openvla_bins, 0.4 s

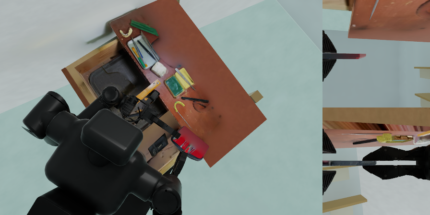R 98 207 1269, 41 -91 5, 8 -2 -100, 29. L 69 122 1267, 81 58 5, 7 -1 -100, 9. Camera 1539, 0 -8 -100

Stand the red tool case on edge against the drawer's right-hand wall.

131 120 128 128 129 128 52 128 128 128 128 128 128 0
